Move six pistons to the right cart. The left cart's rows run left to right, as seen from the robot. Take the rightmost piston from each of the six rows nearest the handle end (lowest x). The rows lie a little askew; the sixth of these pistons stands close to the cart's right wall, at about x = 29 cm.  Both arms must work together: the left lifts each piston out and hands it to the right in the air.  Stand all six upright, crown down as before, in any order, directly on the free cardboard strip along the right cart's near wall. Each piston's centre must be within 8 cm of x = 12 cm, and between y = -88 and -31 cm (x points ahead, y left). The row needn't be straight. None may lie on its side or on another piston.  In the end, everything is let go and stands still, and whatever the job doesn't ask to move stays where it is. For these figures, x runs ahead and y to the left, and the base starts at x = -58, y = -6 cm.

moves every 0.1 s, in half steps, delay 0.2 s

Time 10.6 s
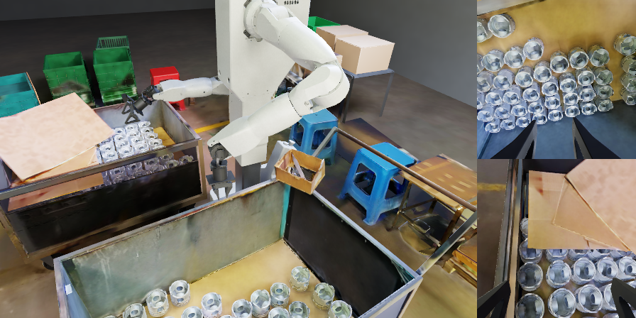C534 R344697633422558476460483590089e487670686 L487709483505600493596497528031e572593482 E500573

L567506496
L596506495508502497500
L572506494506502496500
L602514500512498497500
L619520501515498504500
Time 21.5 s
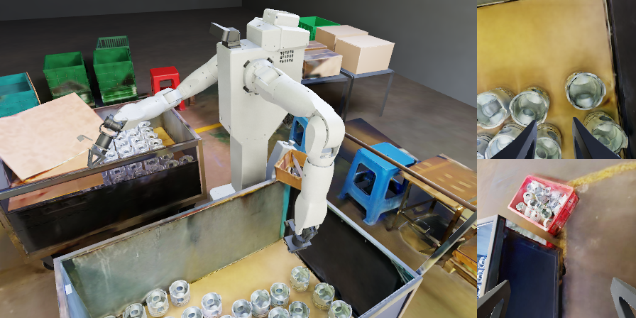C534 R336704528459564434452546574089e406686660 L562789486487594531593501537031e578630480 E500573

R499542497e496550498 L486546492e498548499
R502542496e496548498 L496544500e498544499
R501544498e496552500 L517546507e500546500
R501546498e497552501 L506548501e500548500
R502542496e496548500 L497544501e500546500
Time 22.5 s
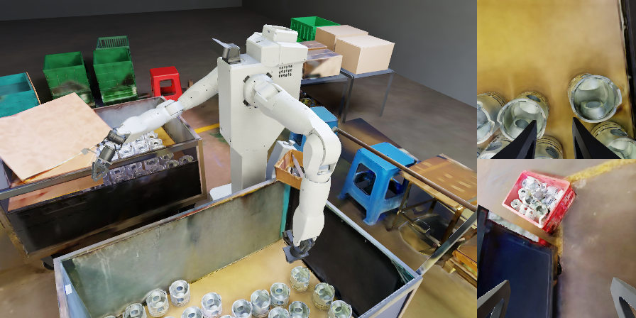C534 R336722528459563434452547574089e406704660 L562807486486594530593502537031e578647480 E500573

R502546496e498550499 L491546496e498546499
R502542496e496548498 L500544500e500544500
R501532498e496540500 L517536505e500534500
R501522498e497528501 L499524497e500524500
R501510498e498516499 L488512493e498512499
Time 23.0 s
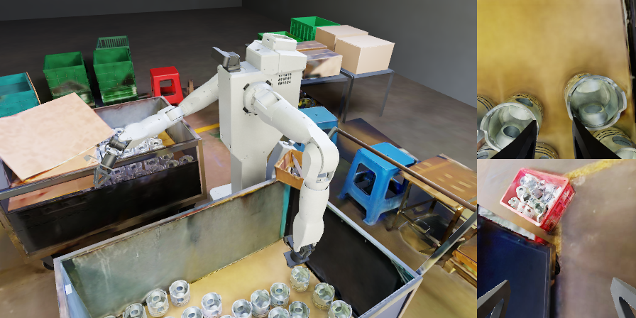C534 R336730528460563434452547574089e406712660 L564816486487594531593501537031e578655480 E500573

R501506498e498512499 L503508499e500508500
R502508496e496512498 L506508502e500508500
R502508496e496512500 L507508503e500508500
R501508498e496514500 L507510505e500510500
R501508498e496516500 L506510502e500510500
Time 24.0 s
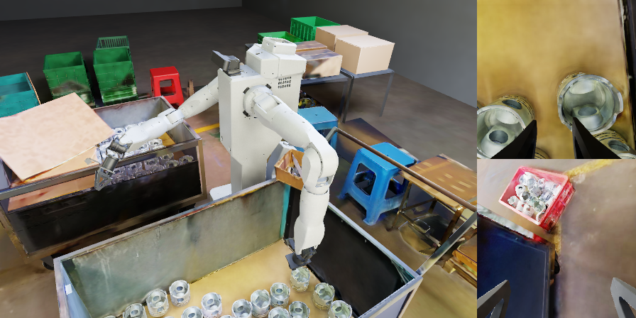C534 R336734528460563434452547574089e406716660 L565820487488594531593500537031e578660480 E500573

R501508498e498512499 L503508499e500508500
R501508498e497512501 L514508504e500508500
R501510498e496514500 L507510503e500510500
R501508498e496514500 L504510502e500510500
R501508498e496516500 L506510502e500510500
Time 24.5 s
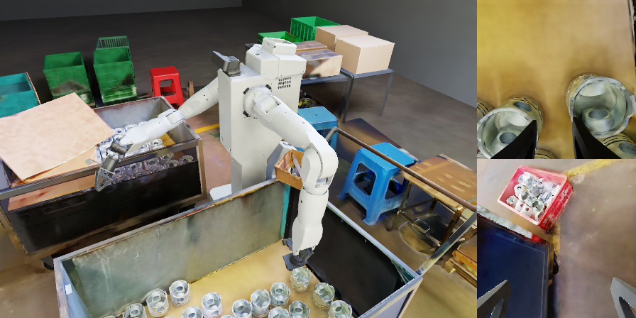C534 R336735528459564434452547574089e406717660 L562820486486594531593502537031e578661480 E500573

R502506496e496514500 L509508504e500506500
R502504496e494514499 L507506503e500506500
R504502495e493512501 L506504501e500504500
Re496512500 L497502497e500502500
Re498506499 L481498489e498500499
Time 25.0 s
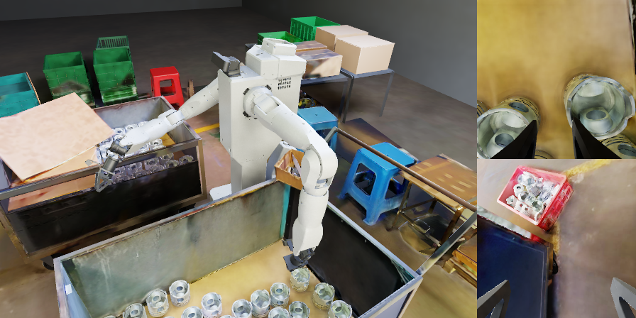C534 R336736528460564434452547574089e406718660 L564822487487594531593501537031e578662480 E500573

L484500491
hold
hold
hold
hold
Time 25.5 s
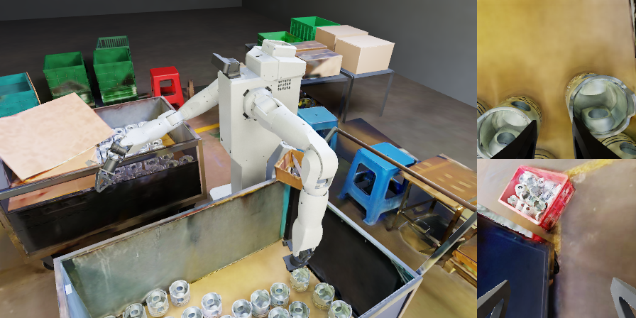C534 R336736527460563434452547574089e406719660 L562821486486594531593502537031e578662480 E500573

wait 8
R497504501502502501460 L506514501501494498500
R499504502502502501460 L513526501501490498500
R501502498500500500460 L522554505502482501500
R501502498500500500481 L529576508502476501500
L525582513503480499500
L516576518504488500500
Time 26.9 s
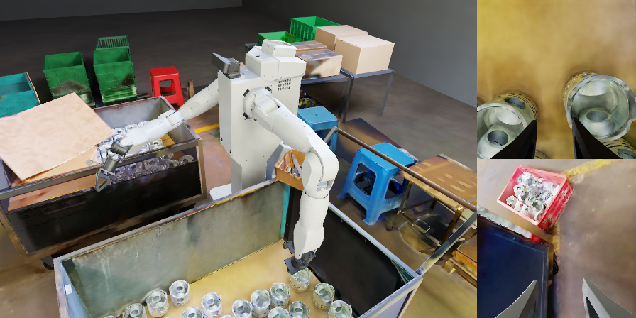C534 R336736528459564434452546575037e406719660 L565827484484594529590501544031e580667481 E500573

L504564511502494501500
L497556503
R500504500 L494546499
R500504500 L494540498
R500504500 L496524500
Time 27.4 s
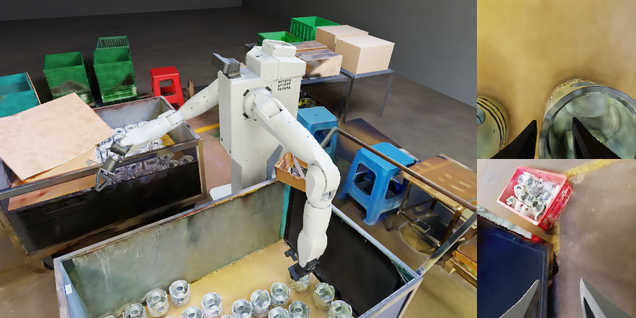C534 R336736528459563434452546575035e406719660 L569842487482594529585500552031e585682486 E500573

R500504500 L496512500
L496506500
L496504500
L496504500
R499504502 L496504498
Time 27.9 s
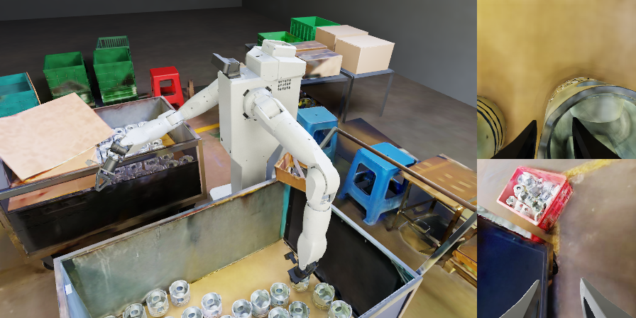C534 R336736528459564435452546575035e406719660 L569845487482594529585500552031e586686487 E500573

L496504498
L497504501
hold
L504504502
L504504502
R500504500 L502504501
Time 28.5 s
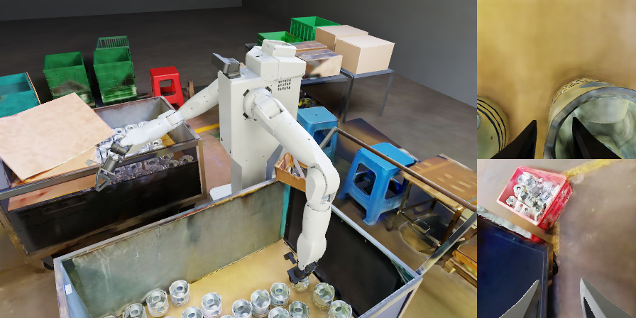C534 R336736528459564435452546575035e406719660 L568845487482594529586500552031e586686487 E500573

L502504501
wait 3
L500502500500500500469
L500502500500500500469
L501504498500500500482
L502504501500500500491
L502504501500500500491
L499504502500500500491
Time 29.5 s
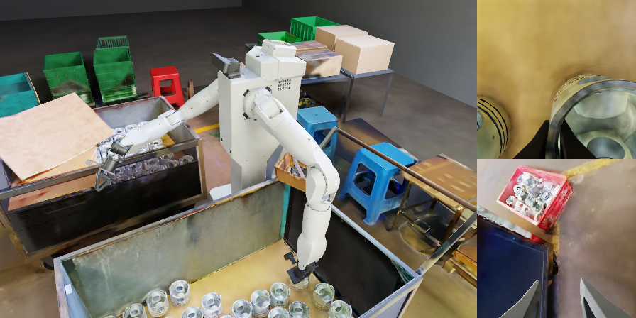C534 R336736528459564435452546575035e406719660 L568845486482594529586501552010e586686487 E500573

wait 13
L498488499
L499474497
L492448492
R498502499 L492428483
L490406474
L490422472498500499491
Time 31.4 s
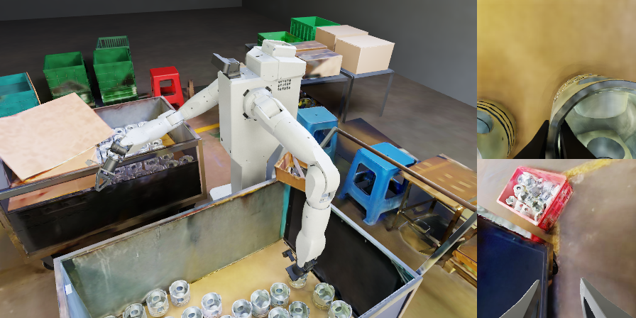C534 R336736528459564435452546575035e406719660 L566840488481594529585502552010e584681485 E500573

R499500497 L484416476499498502491
R498500499 L488436488
R498500499 L448424484502490510491
R498500499502498501500 L403414467499476517491
R498500499 L362420456497466527491
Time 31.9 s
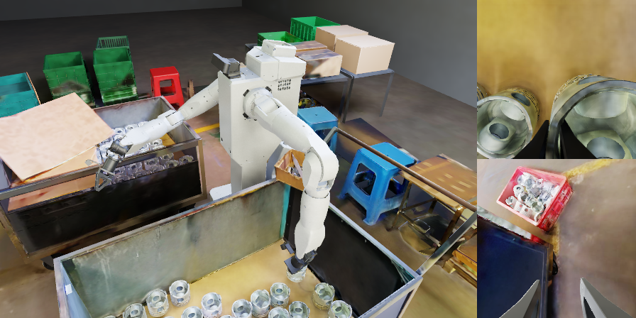C534 R336735528459563435452546575035e405719660 L562823484479594527584503555010e579664480 E500573

R499498497 L336434445495464533491
R499498497 L330448444496462535491
R500500496503498499500 L340452451497464532491
R499500497 L347448456500464530491
R498496495 L344444452502464531491
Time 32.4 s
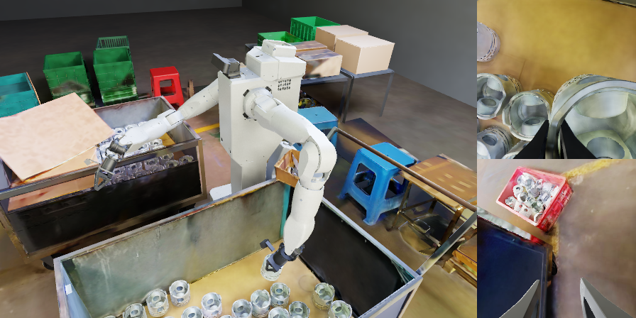C534 R335734528459564435452545575035e405718659 L530809474453587514560520577010e576655479 E500573

R500496496504498502500 L339436448503464534491
R500498496e491486496 L338430446503464534491
R500498496504498500500e490484498 L343422445503466534491
R494494498 L345416446505468533491
R491492501 L347408445507468534491
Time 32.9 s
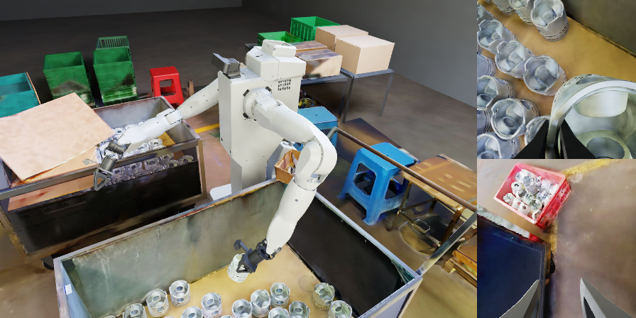C534 R335734527460566436451543575035e404716658 L496797464433574497527528592010e576658479 E500573

R494496499504500500500 L348400443507468534491
R496498498 L351392442507470534491
R494496498504498500500 L353388441510472533491
R499494493 L355382442512472533491
R499494493 L358378441511472535491
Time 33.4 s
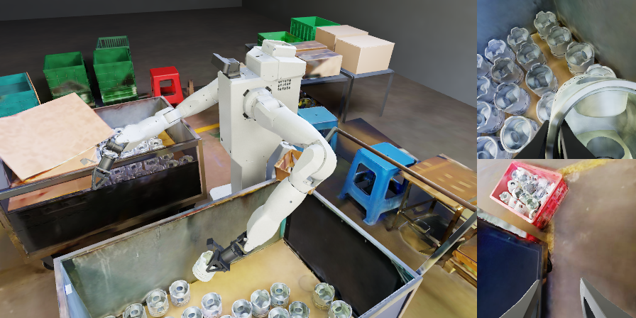C534 R333732527460567438451541577035e402713657 L464779452422559482494522597010e575664479 E500573

R498496495503498499500e487480499 L360374442509474534491
R497496497504498500500e485476500 L360372442510474533491
R492488499506498502500 L358368445512474533491
R489484500 L365368450510476533491
R494496499 L405398468506484527491
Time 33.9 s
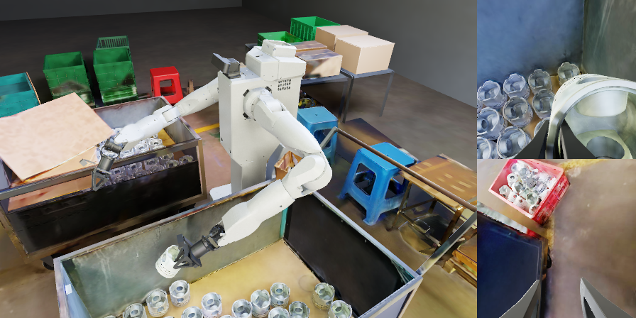C534 R334731525462569439449540577035e401709655 L434758440418547468468507594010e571677479 E500573

R496500498 L413404475505488524491e462570508
Re490486502 L436424477503490519491e469556506
R498500499504498500500e488480502 L417412471505486524491
R496494500 L430420474503488519491
R492486499 L415400474504486521491
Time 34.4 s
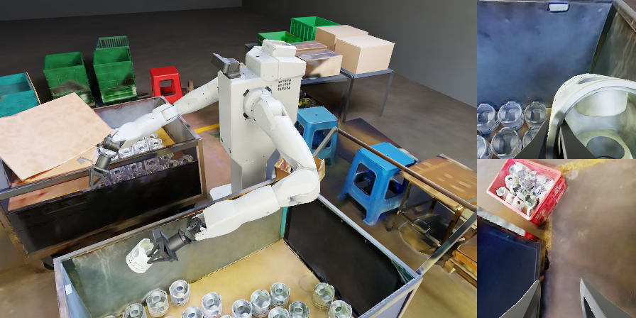C534 R333731525462570440449538577035e400706655 L415743434417540460455494589010e562694480 E500573

R496496498 L424396480501490522491
R498500499 L412384471502488525491
Re492486503 L426398479501492522491
R498502499503498499500e490480502 L415396479502488520491e415542511
R496496500 L424406489501492518491
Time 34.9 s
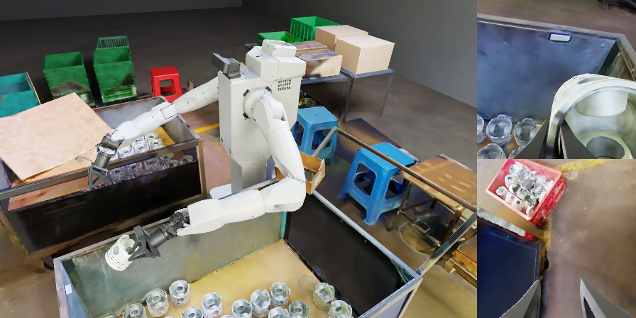C534 R332729525462571441449537577035e398704655 L399734430419537455447486583010e548706482 E500573

R488490502 L412398488503488519491
R496496500 L422404495501492518491
R498500499502500501500 L408404502500492515491
L423416506499496513491
R498502499e491482501 L409414513498494510491
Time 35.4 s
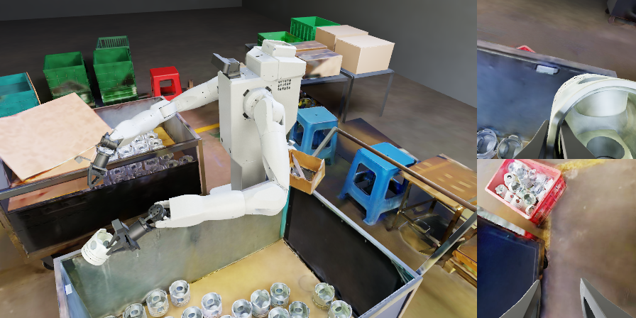C534 R331728525462571441448536577035e397701655 L382724430421536450441480578010e529714486 E500573

Re490480502 L423422517498498510491
R496492500502498501500 L406434542495500502491e399506528
R491490501 L386448577493506495491e385506540
R493496501 L381478605489510484491e382506547
R496500498503500499500 L376496641490518483491e387504549
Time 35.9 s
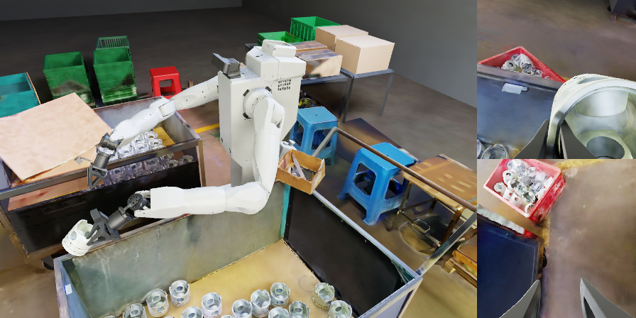C534 R331727524462572442448535578035e396698654 L365719436424540448438483577010e510716491 E500573

R498500499 L393504652490520483491
Re494484499 L415506636488518482491
R502498496e493482501 L433504619486514483491
R496494498 L440500614486510487491
R496492498499498502500 L445490609490508493491
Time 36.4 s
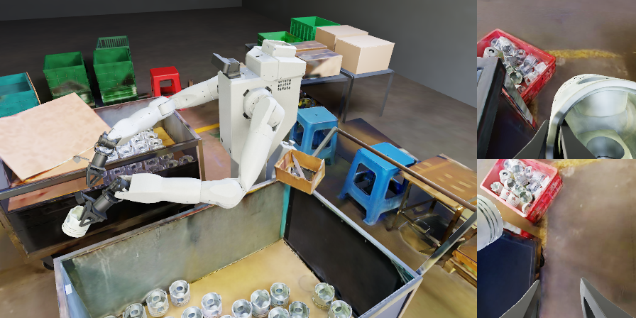C534 R330728525463574444448534579035e395696654 L342732471429555457451504587010e488719502 E500573

L449484604493508497491
L458470578494504504491
R498502499 L467460547494500508491
L478454510496498509491
L487452486496496509491
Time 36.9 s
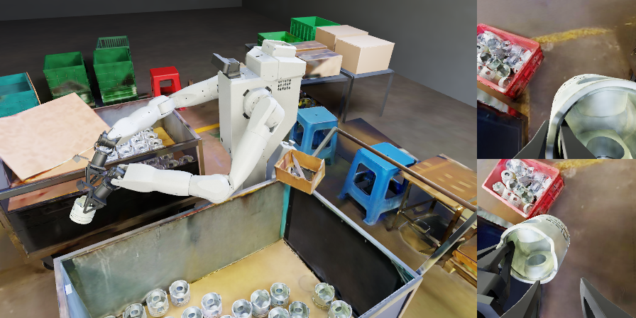C534 R330726524463573443447534578035e395694654 L333739497432562460459514590010e477721512 E500573

L491454476496496509491
L492456479498496510491
L492458483498496510491
L491458485498498510491
R500504500 L491464490496498509491
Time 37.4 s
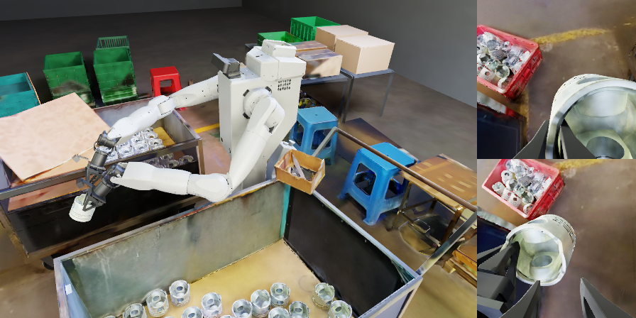C534 R330726524463573443447534578035e395694654 L332738498432561459459514590010e476721514 E500573

R500504500 L494478493498498506491
R500504500 L496492498
R500504500
R500504500 L501506503
L502506501
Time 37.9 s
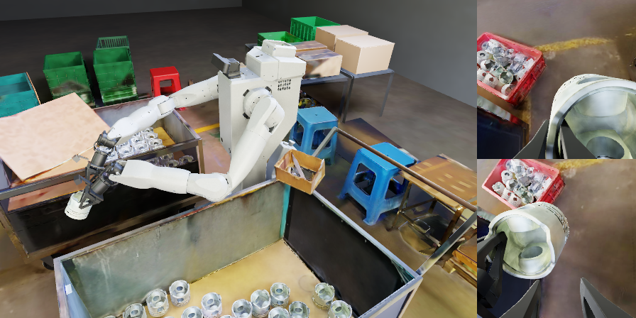C534 R330726524463573443447534578035e395694654 L331733496431558457457514589010e475720513 E500573

L502506501
L500506500
L499504502
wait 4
R498508490495502496500
R494512478488504493500
R489522469488504493500
R493530460490500493500
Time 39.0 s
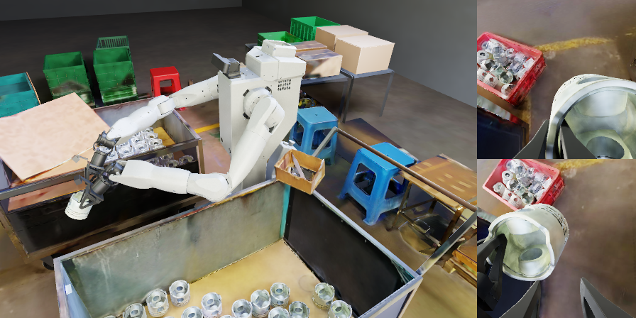C534 R328726524463572442448536578035e395694653 L331733496431558457457514589010e475720513 E500573

R490536463494500498500
R486538468
R487536475
R490528478
R496514485
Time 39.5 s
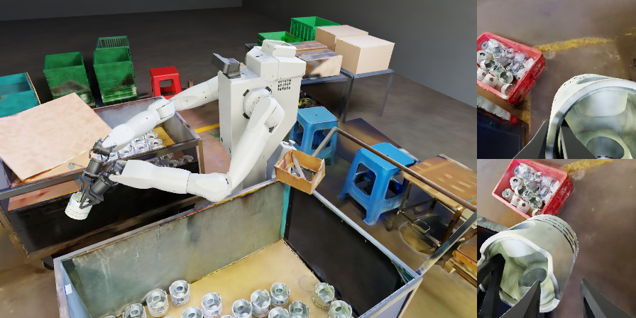C534 R324733517465570438450542576035e398696646 L331733496431558457457514589010e475720513 E500573

R501506492
hold
hold
hold
hold
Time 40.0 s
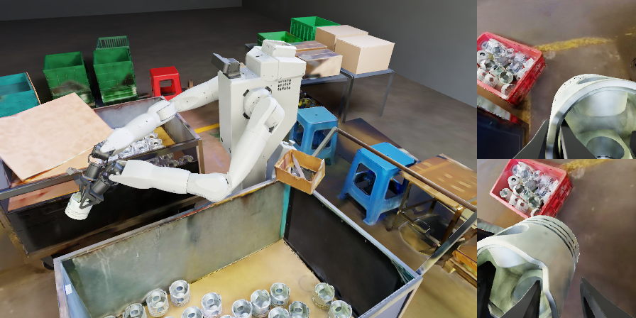C534 R324736515465570438450542576035e399696642 L331733496431558457457514589010e475720513 E500573

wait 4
R500502500500500500464
R499502502500500500464
R500504500500500500478
R502502496499500497483 L502502496
R502502496499500497483 L502502496
R501500498499500497483
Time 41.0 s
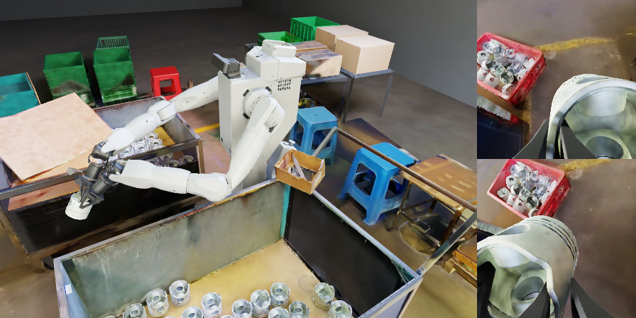C534 R324736515464570439450540577017e399696641 L331733497431558457457515589010e475720513 E500573

R501500498
hold
L501504498
L501504498
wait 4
L501504498
L500504500
hold
L500504500
L500504500
L500504500500500500522
L500504500500500500522
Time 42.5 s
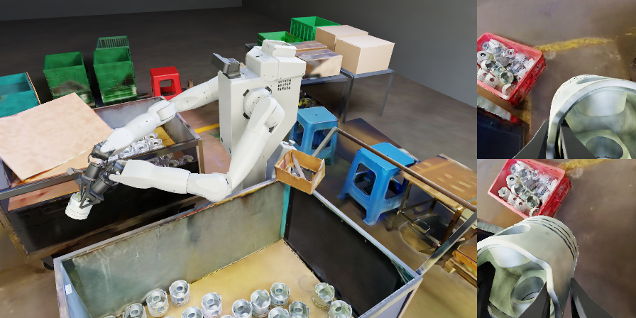C534 R324736515464571439450541576017e399696641 L331733497431558457457515589010e475720513 E500573

R500502500499500502484 L503506499499500497519
R501498498500498504488 L506516496496500494500
R501498498499498502488 L505518498
R502498496500498500488 L504516500
L504512500
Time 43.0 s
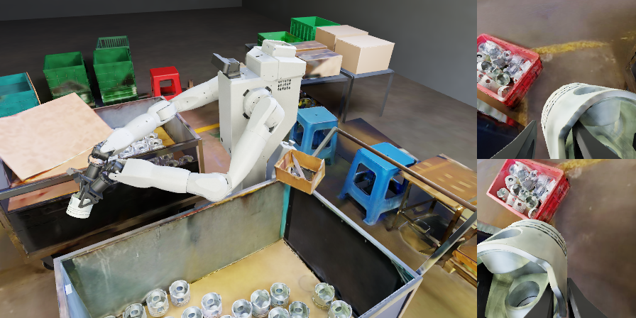C534 R323737516464571439451541577012e399696642 L330731497429557458457512589031e475720513 E500573

R502498496 L513504501503504499500
R502496496 L522494500506508501500
R499498497 L547480507508512501500
R490500504 L561462520510514502500e560498447
R486504507 L579452519503520508500e589488425
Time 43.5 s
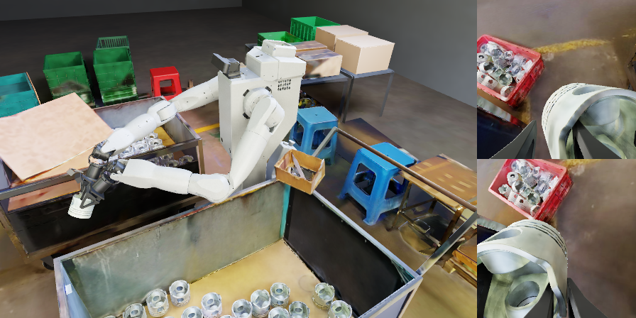C534 R326737514466571438449542575011e399696641 L333730496429557459459513590031e478719510 E500573

R481504514501506503490 L596454495488522512500
R483504519499504502490 L592480457476532520500e641464399
R491502516497498501490 L589506429467540525500e656452399
R491502535 L584522410462544527500e659446407
R496502529 L572522422467538521500e633456429
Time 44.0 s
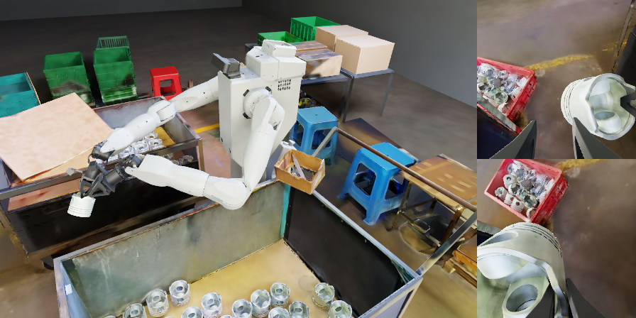C534 R322738517464571440451541577010e399696643 L347715496417546469472512595031e496715495 E500573

R495502541496496498490 L579524408463544525500e636452436
R491494577494496499490 L591534400459552524500e639452444
R501482605491492501490 L605548388456554522500e634454455
R501472635493492501490e477506660 L627566382453554513500e634452462
R502466653492494503490e484498674 L644582381455552504500e624452470
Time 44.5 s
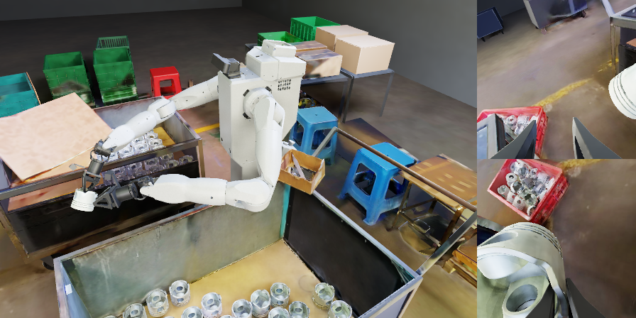C534 R322738527466570436448542574010e396698655 L359713481403521487494532595031e520706483 E500573

R514456660490490502490e493494684 L655590401460546492500e617448476
R527448666488488503490e504490693 L657592417467538481500e606446482
R536444674488486503490e516484701 L655592443475528472500
R543440684489484506490e526476709 L647584463479520467500
R546440696491484507490e539470715 L640580482483516462500
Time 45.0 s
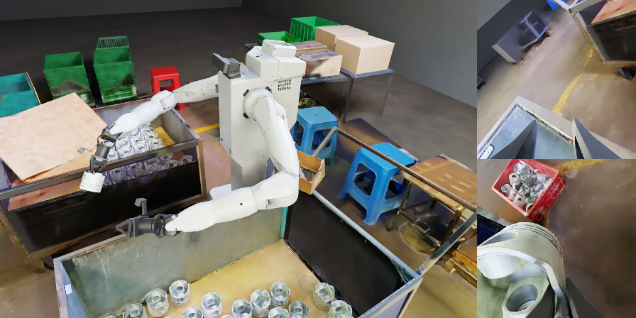C534 R322732553468566433444544570010e394697684 L389726459404522518527560575031e544694477 E500573

R550438709490484509490e551462722 L638580492486516461500
R553438721491484511490e566454726 L640580497488514462500
R556440731492484514490e580446730 L643580501488512462500
R561442739496482515490e595438730 L646578504489512460500
R566444746497480518490e610432730 L644576505489512460500
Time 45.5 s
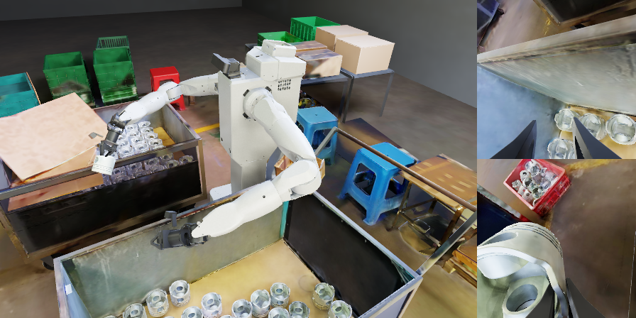C534 R328725577471562427438545564010e398694711 L422742455418551525555559560031e563679476 E500573

R571450755498478519490e626426728 L642574509490512463500
R576456763501478522490e640418726 L644574514492512464500
R581464774506478522490e656412719 L648574516493512466500
R586472781509476524490e669408714 L648570516494512467500
R595484787516474524490e682404704 L647570517496512470500
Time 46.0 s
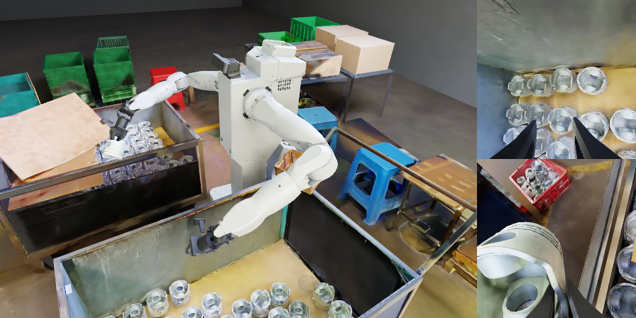C534 R334720603472559424429541558010e409687735 L454757456439575526576545546031e575664479 E500573

R601494793520472524490e693400694 L647568517497512471500e518444510
R610506797527468524490e700398679 L648568520498514473500e511446509
R615514800534466523490e705396666 L661572521497518472500e508448508
R623522801543462521490e705398651 L684584529498522469500e509454510
R630530800550460519490e706400634 L687582526501520468500
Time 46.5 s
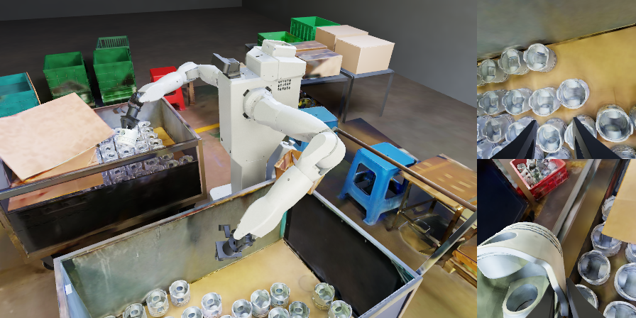C534 R342719632475561425420531552010e425677756 L483769459458586528588533534031e581653482 E500573

R641550795563458512490e694404616 L660572523501516477500
R651572789576456506490e682406598 L637564520501516483500
R654590775585456499490e660412577 L637570520502516481500
R653600757591456496490e635418560 L642574519502516481500
R645614730593460492490e604430542 L641582521503516482500
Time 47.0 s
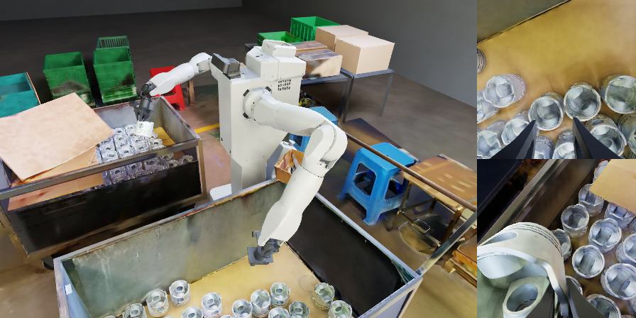C534 R355723664481574435409512540010e445667771 L521785464480593532598515515031e583646483 E500573

R632624696588466488490e570444525 L631588525504516485500
R608632644573476488490e533466510 L618602524506516487500
R587634601557482489490e504488502 L609610525506514487500
R563624555536488492490 L580608521504508491500
R545604528518496493490 L556602522505506493500
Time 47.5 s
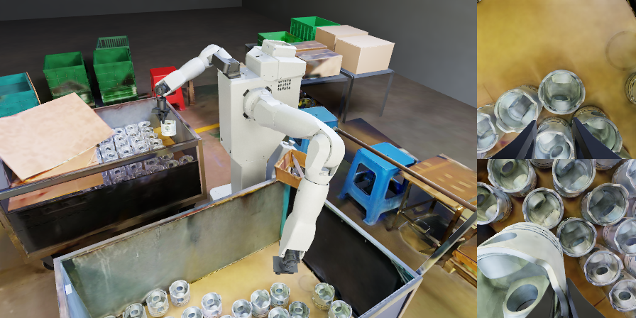C534 R378743701495598480402499519010e460657778 L551803466497594535600504499031e582653482 E500573

R517568507506500496490 L532582518
R501546507 L516564513
R504528511 L511536511
R502518510 L512518507
R499510506 L514508504
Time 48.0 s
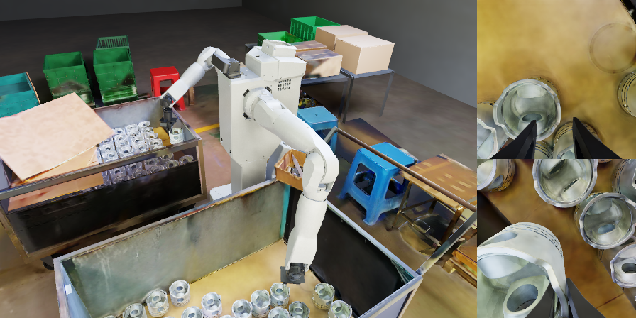C534 R386761705500600491401501513010e457659777 L559822469501593537600501494031e580669481 E500573

R499508506 L514508504
R501508507 L513508506
R501508507 L513508506
R500508504 L509506504
R500506504 L506506502
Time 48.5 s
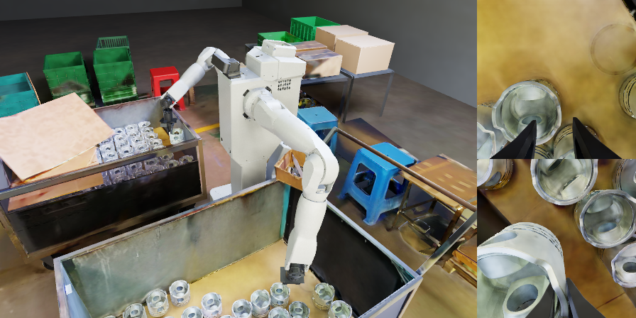C534 R386762705500600492401501514010e457659777 L560822469501593537600501494031e580670481 E500573

R501504503 L502504501
L502504501
L500504500
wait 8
R496512498498506499490 L500508500
R494522498497512497490 L500512500
R495536496497510497490 L502524501
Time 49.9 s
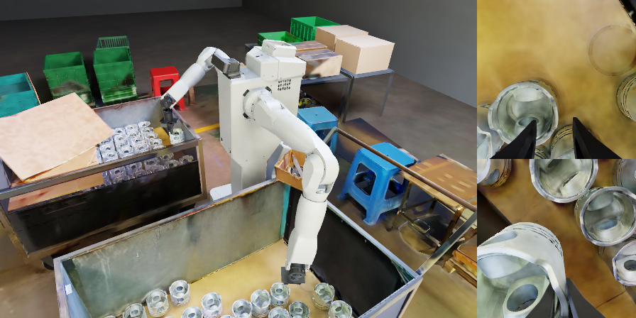C534 R386762706500600492401501515010e457659777 L560823469501593537600501495031e580670481 E500573

R493542495496508498490 L502532501
R496550494 L501544503
R503552493 L500552504501502503500
R504568486 L500552504
R507580479 L501548507
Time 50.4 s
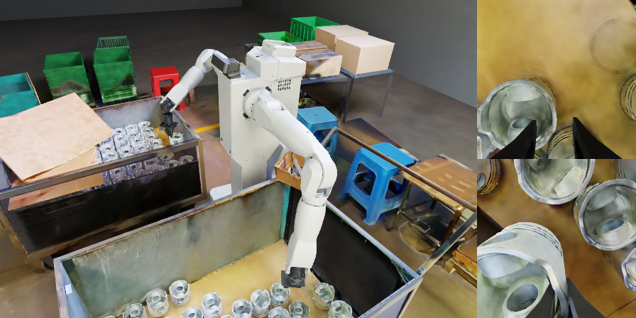C534 R385771706500600490403503523010e454663776 L561829468501593536600501495031e579676482 E500573

R522570453 L499540506
R537554424 L498534504
R538540421497496497490 L501532503
R530540435497496497490 L501530503
R514538467 L502530505
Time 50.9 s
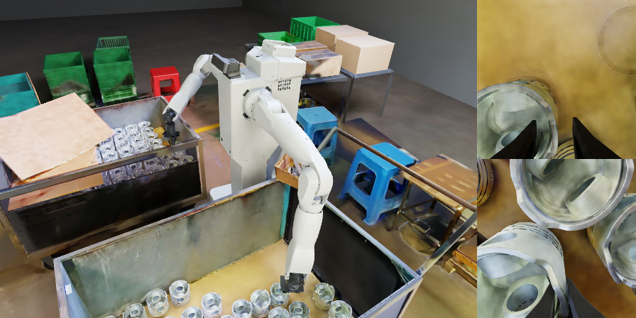C534 R389785699500600491403502524010e449670773 L561838468501593536600501495031e578685483 E500573

R505532489 L500530504
R499528497 L500526504
R499526497 L500520504
R501516492 L500510504
R504510491 L502504501
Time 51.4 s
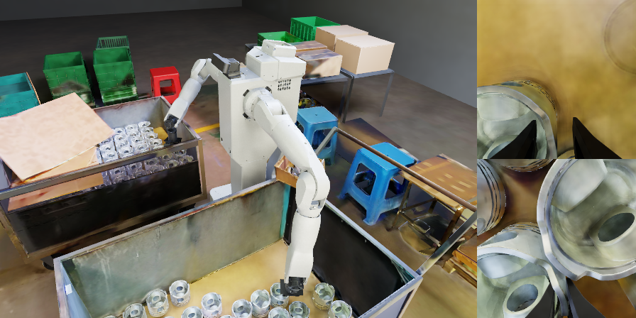C534 R392792693501600491403503523010e445676770 L561844469501593536600501495031e576692484 E500573

R503506493
R502506494
R502506494
R502506494
R502506494
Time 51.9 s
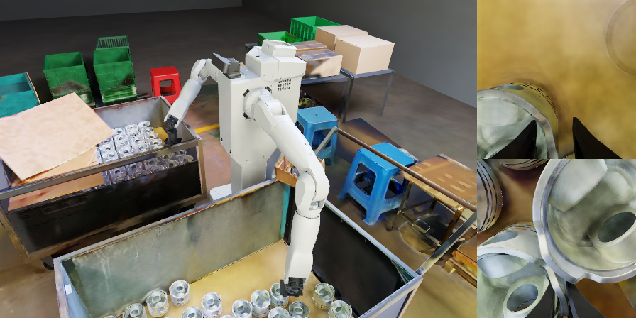C534 R392793694501600491403503523010e444677770 L561845469501593537600501495031e576693484 E500573

R502506494
R502506494
R502506496
R502506496
R502504496
R502504496
R502504496
R502504496
R502504496
R500504496
R500504496
R502504496500498500514 L500504500500500500469
R502504496500498500506 L500502500500500500469
R499504497499500502505 L500502500498500499482
R498502506 L502504501499500497491
R500502504 L503502497499500497490
